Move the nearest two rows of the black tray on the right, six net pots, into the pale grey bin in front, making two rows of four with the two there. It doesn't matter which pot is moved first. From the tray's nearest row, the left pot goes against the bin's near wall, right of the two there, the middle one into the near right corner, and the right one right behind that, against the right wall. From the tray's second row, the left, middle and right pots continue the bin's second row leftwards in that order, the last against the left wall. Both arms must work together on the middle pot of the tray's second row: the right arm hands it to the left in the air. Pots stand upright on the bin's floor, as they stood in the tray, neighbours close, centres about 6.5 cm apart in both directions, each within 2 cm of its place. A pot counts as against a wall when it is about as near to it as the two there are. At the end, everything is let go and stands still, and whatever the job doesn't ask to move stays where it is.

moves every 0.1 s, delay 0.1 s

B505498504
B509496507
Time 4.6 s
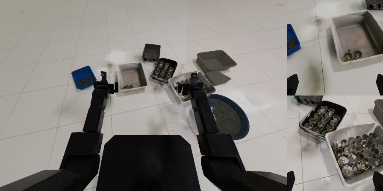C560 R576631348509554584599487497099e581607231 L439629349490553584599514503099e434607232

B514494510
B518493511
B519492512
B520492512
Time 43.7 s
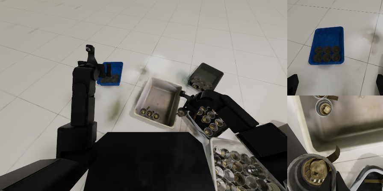C561 R563645307469595503554514583005e617587240 L438594349490553584599514504099e430607241

R472509506500489501495
R473513507500489501495
R478520505500488499495e486503526
R478521506499489500495e485503526
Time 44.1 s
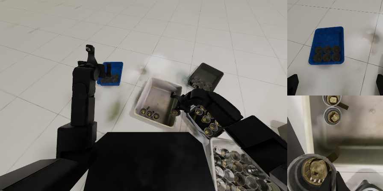C561 R552650308469595499538514592005e611590248 L438594349490553584599514504099e430607241

R483525504499489500495
R488532504499490499495
R490533501498491499495
R494534501498492499495
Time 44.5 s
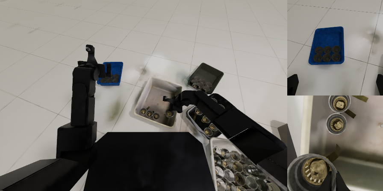C561 R545661310470595494522513597005e604591257 L438594349490553584599514504099e430607241

R498534502499493500495
R501532501498494499495
R503520500498497498495
R502516501
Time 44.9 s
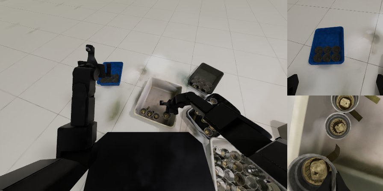C561 R543673310471595490512514598005e598591264 L438594349490553584599514504099e430607241

R502516501
R502516500
R501513501
R501510502
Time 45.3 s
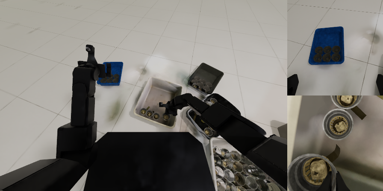C561 R543679310471595489511515598005e595591267 L438594349490553584599514504099e430607241

R501508502
R501508502
R501508502
R501507502
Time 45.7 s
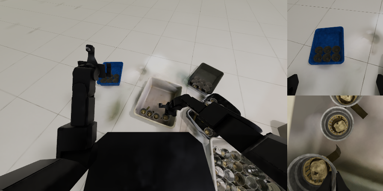C561 R543683310471595489511515598005e593592268 L438594349490553584599514504099e430607241

R501506502
R501503501
R501501502
R500499502
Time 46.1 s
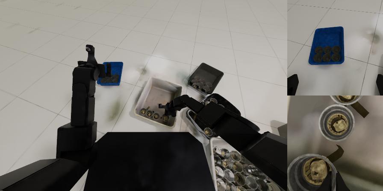C561 R543685310471595489511515598005e592592269 L438594349490553584599514504099e430607241

R500500502
R500499503
R500499502
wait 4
R501513503
R502523504500500501495
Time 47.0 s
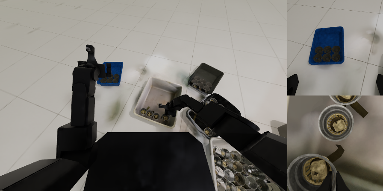C561 R543685310470595490511514598005e591591270 L438594349490553584599514504099e430607241

R504526500
R505523497
R506520495
R506517496
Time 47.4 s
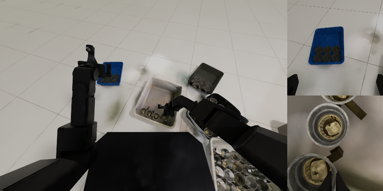C561 R542693312469595490511514598005e584591276 L438594349490553584599514504099e430607241

R505513497
R504510498
R503510499
R503510499
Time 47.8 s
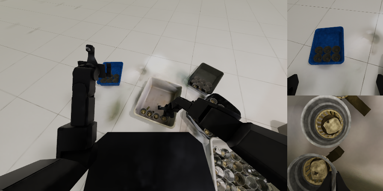C561 R543697312469595490511514598005e579590279 L438594349490553584599514504099e430607241

R502509498
R503508497
R505508497
R505506498500500499520
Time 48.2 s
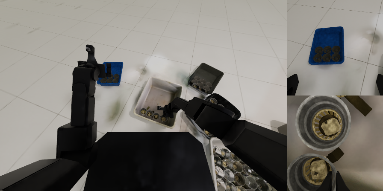C561 R542699312469595490511514598005e574590281 L438594349490553584599514504099e430607241

R503503499499500499520
R503503497499500499515
R503502498
R501502498
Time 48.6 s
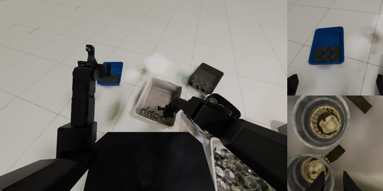C561 R543700312470595490511514598023e572589282 L438594349490553584599514504099e430607241

R501502498
R501502498
R501502498
R501502498
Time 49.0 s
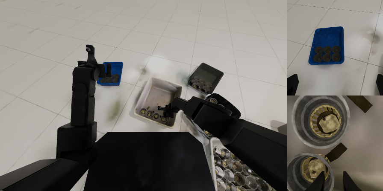C561 R543700312470595490511514598023e572589282 L438594349490553584599514504099e430607241

R501502498
R501502498
R501501499
hold
